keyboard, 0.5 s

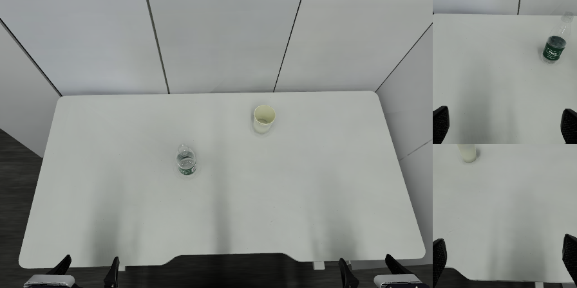R 335 695 35, -6 55 83, 100 2 6, 100. L -265 679 34, 5 54 84, 100 -2 -5, 100. Camera 918, 1 91 42, 100 -1 0

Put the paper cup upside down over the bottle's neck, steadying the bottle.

R> a14 f34 w95 k8 q6 l12 L> d8 f37 w69 e9 j12
